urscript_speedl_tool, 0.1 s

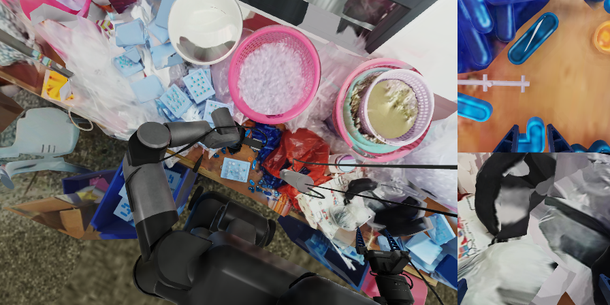R 562 840 -258, 8 60 80, 100 -2 -9, 101. L 49 968 107, 25 97 -7, -28 0 -96, 21. Camera 993, 0 100 6, 100 0 0

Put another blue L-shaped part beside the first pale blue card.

speedl(in_tool([0.000, 0.000, 0.000, 0.00, 0.00, 0.00]), a=5) # right
rq_move(0) # right
speedl(in_tool([-0.005, 0.003, 0.015, 0.00, 0.00, 0.00]), a=5) # left
rq_move(203) # left
